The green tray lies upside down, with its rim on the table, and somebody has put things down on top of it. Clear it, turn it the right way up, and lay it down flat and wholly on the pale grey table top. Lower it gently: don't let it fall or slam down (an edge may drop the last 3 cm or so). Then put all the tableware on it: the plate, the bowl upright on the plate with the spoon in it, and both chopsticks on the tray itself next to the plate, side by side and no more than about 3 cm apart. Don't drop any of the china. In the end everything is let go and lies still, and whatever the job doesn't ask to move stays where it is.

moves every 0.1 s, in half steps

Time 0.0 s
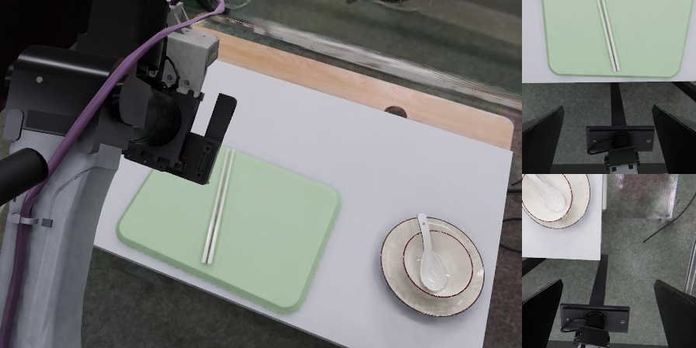C562 R600629274516587547594500466087 L474629321518588545593499464087

R476512512502498499460 L481508497498490501500
R450524523502498499460 L462516495496480499500
R431532530504498499476 L447518493496472499500
R448514515506504498500 L461504494501478498500
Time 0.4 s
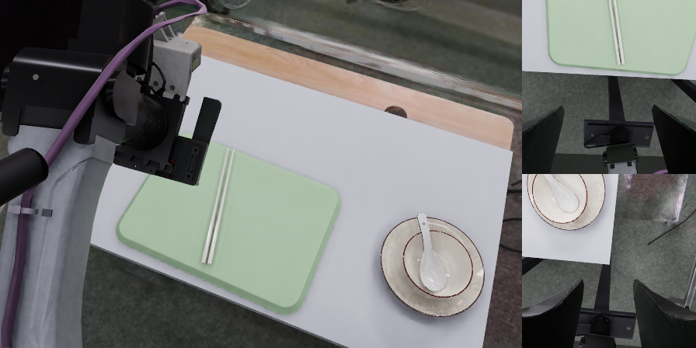C562 R592635279513587547596501471046 L468634321513591540596498472087

R451512511508508498500 L461498492504478499500
R447516518508508498500 L454500489504474499500
R432524524506504498500 L444506490501468498500
R454516514506506498500 L461502492503476497500
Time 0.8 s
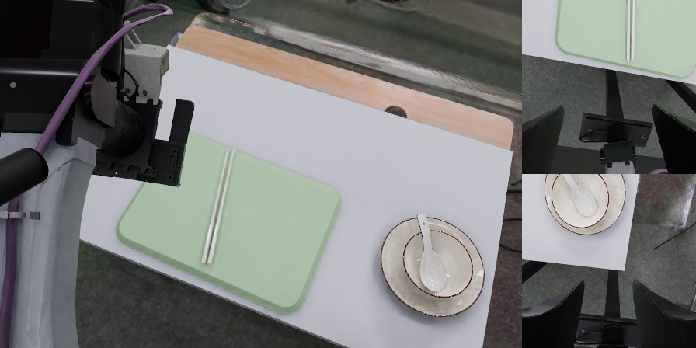C562 R582639283512587548596501473046 L461636320508592539599498485087

R456516513506508498500 L461502494504476499500
R449516519508508498500 L456502491504474499500
R434520525510506497500 L446506489502470499500
R456514515508508498500 L461500492504478499500
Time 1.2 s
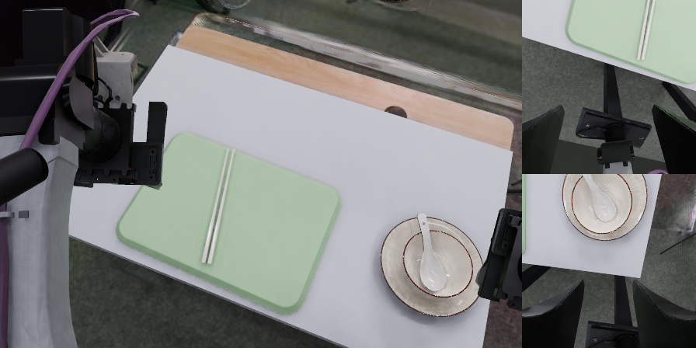C562 R572644288512586550597502475046 L454639319503593538600497497087

R458516515506508498500 L461502492504478499500
R452518523508508498500 L454504491504474499500
R435526529508504498500 L446508489502468499500
R456522520504506499500 L463502491502476501500
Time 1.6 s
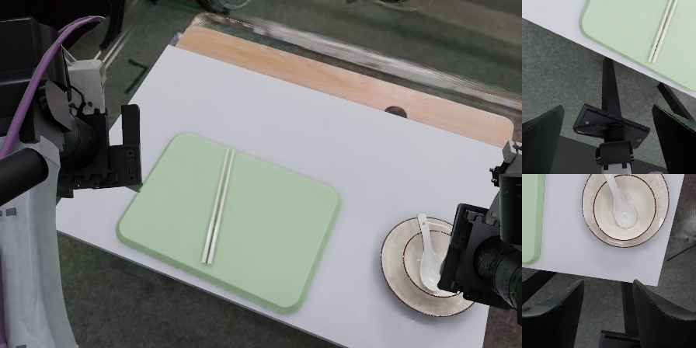C562 R563647291511584553597502476046 L446642318499593536599497510087

R458528521501508498500 L463502493502476501500
R451532527503508497500 L455506493502474501500
R436538533503504497500 L444510492501468502500
R458530523501506498500 L459506492501476502500
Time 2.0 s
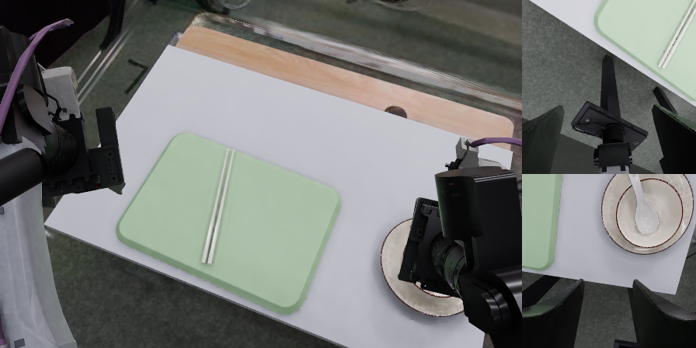C562 R553651296511583554597502477046 L439644316494594534597498523087

R458530523503506497500 L459508494500476500500
R452530529506506498500 L453514496498474501500
R434536534505504497500 L443520494496468501500
R456532522501506498500 L458516498498476501500
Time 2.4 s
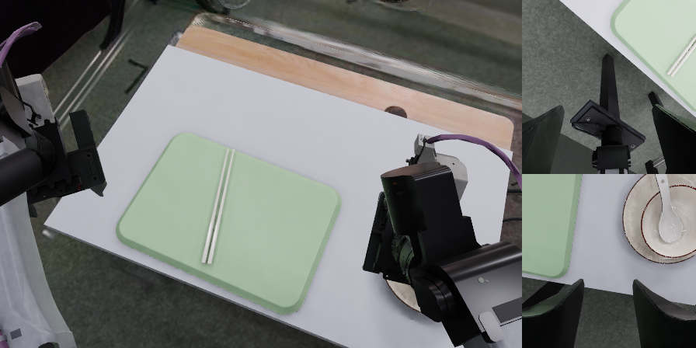C562 R544656300511582556598502478046 L432646315490594531594499535087

R457530524501506498500 L458516496496476501500
R452526529506506498500 L455514495498474501500
R435534535507502496500 L445518496496470501500
R452522529506504498500 L460514496496478501500
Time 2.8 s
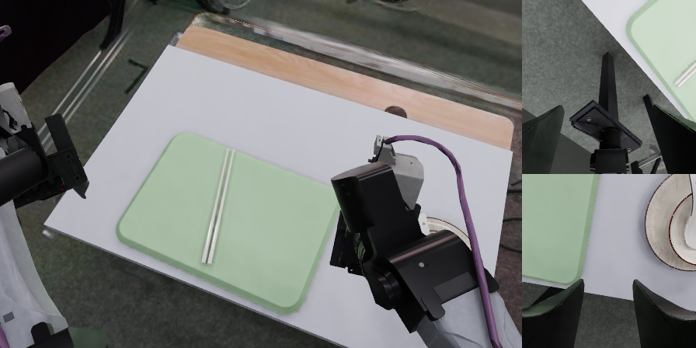C562 R535663304511582556598501479046 L425649314486595527589500546087

R454516530508504498500 L477508500498486501500
R446512539510504499500 L490502501502492499500
R429514545512502499500 L492500502502494501500
R447508536510504499500 L492500502
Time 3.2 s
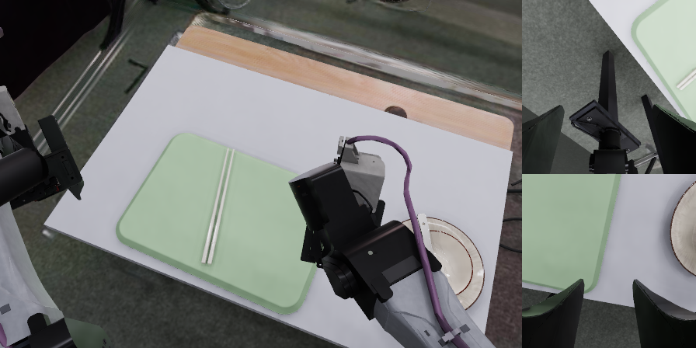C562 R526669308511582556598500480046 L424649314485595526587500549087

R449506536510504499500 L494498502
R443504544513504501500 L496498501
R426510550515502500500
R445508535511502501500
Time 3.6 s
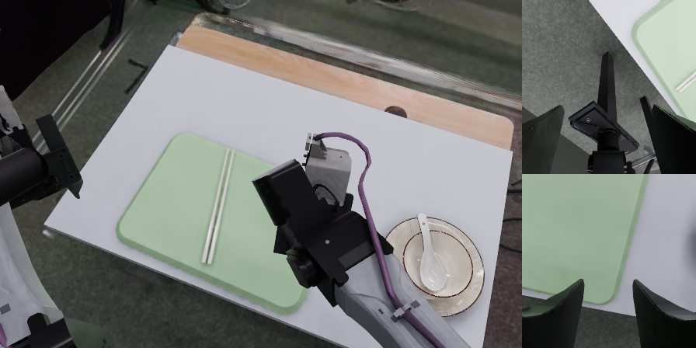C562 R517673312511581558598500482046 L424649314485595526586500550087

R447508534511504501500
R441506542513504501500
R424512551513502501500
R443510535510502499500
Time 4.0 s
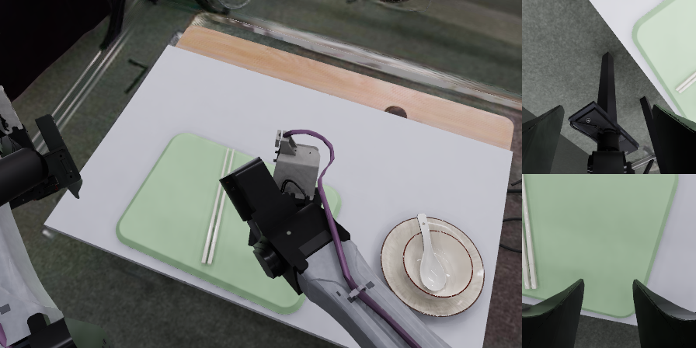C562 R507678317510580559598500483046 L423649314484595526586500551087

R445510535511502501500
R438506541513502501500
R424512549513502503500
R443512533510502499500
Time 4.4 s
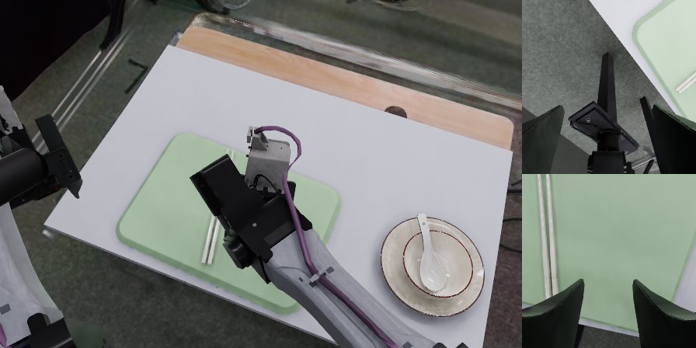C562 R498682322509579561599501484046 L423649314484595526586500551087

R444516533508502500500
R442510538511502501500
R438510539511502501500
R445516529508502498500
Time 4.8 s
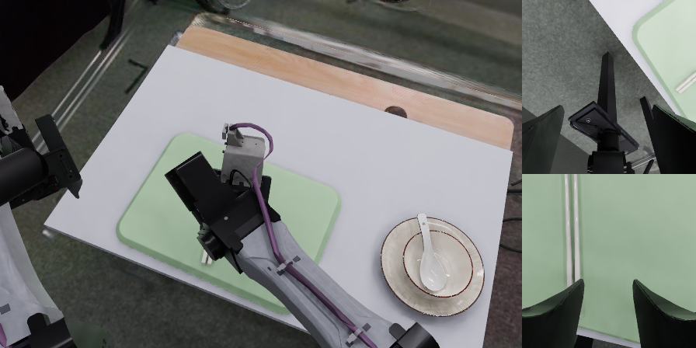C562 R489685327508577563599501485046 L423649314484595526586500551087

R455512524508502498500
R462506522508504500500
R468502521508504500500
R472500518508504500500
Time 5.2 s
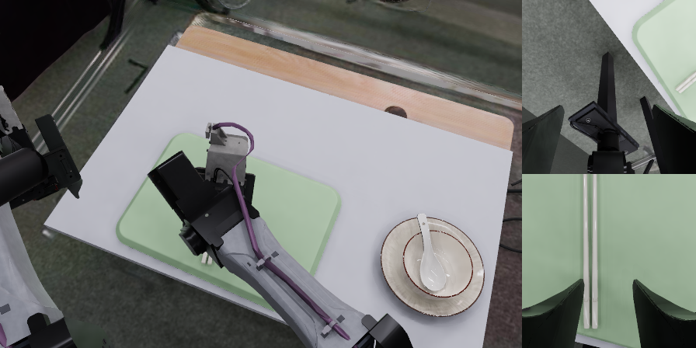C562 R484688330508577564599501485046 L423649314484595526586500551087

R477500514508502500500
R478500512506502498500
R479500514506502498500
R477502514506502500500
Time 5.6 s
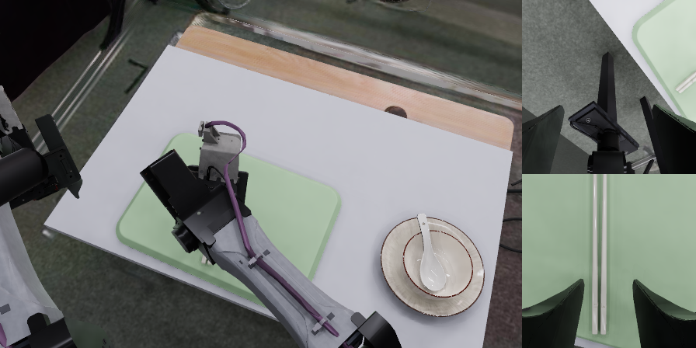C562 R481689331508576564599501486046 L423649314484595526586500551087

R480502511506502498500
R485500506506502498500
R489496505506502498500
R491494504506504500500
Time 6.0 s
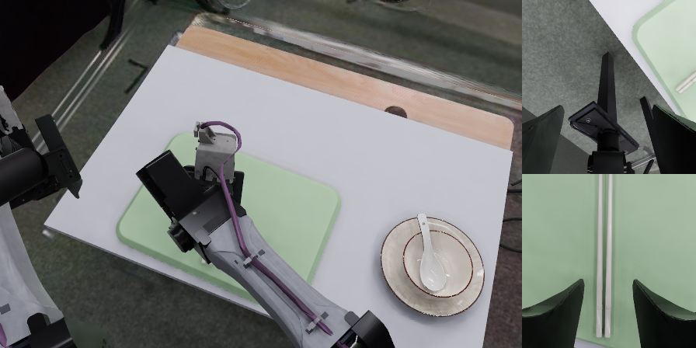C562 R480690331508576564599501486046 L423649314484595526586500551087

R493494506506504500500
R491494506506504500500
R493496504
R497498503
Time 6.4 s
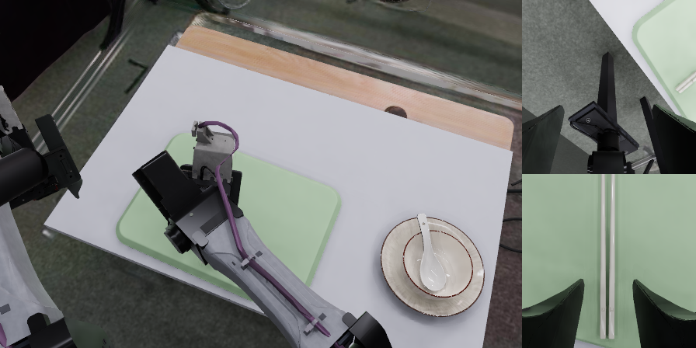C562 R479689332509575566599501485046 L423649314484595526586500551087

hold
hold
hold
R498518507
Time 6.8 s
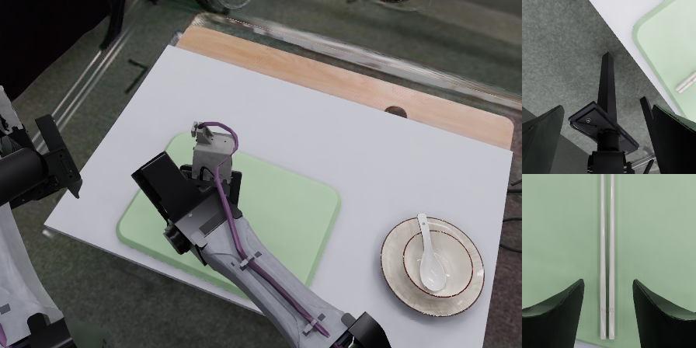C562 R479689332510574566599501484046 L423649314484595526586500551087

R496534509
R501544510
R507548504
R513548501495500495500
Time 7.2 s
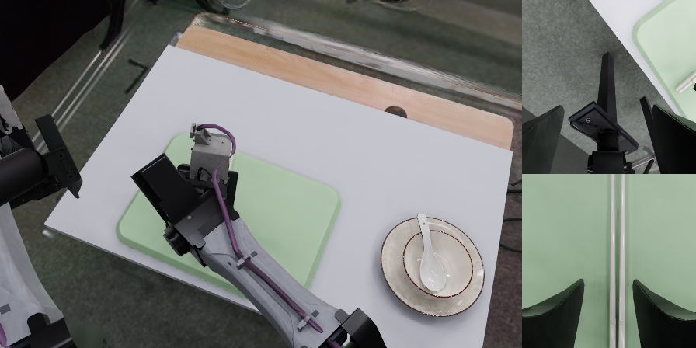C562 R477693335508572569599504484046 L423649314484595526586500551087

R515542496492500494500
R515540496492500494500
R516538498495500495500
R515536500495500495500
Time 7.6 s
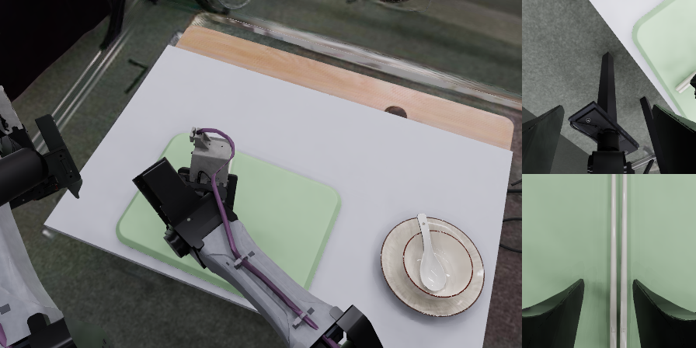C562 R476696335508573568599504484046 L423649314484595526586500551087

R516538498495500495500
R516538498495500495500
R515534496495498495500
R517530494492498494500
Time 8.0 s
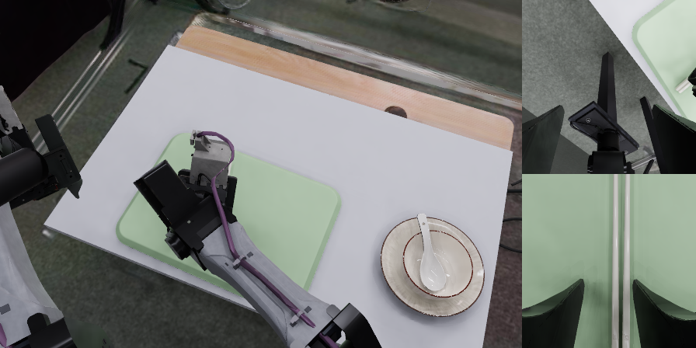C562 R476698335508572569599504484046 L423649314484595526586500551087

R517528494492498494500
R517524494492500494500
R517522494492500494500
R515518496495500495500
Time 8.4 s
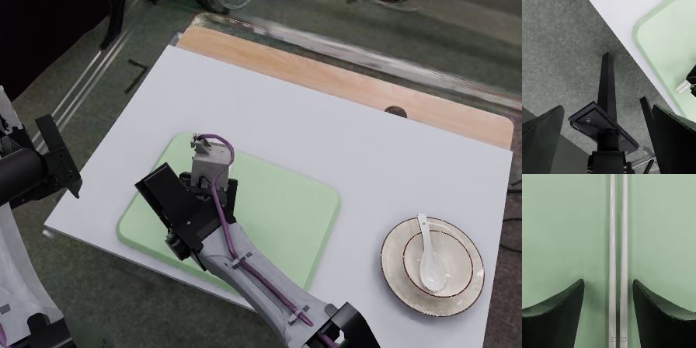C562 R476700335509573567599503484046 L423649314484595526586500551087

R514512498
R512508499
R512506499
R510506499
R510506499
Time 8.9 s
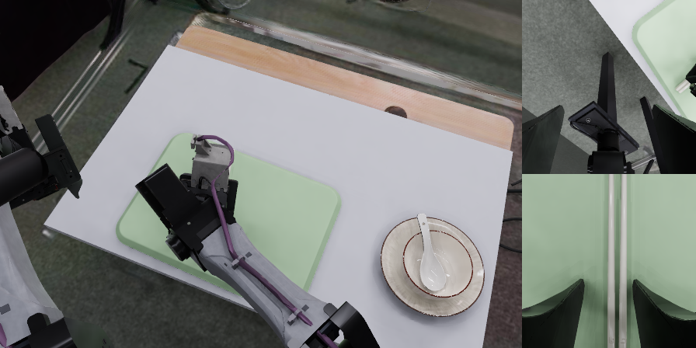C562 R477701335509573567599502485046 L423649314484595526586500551087

R510504499
R510506497
R510506497496500499460
R510504497496500499460
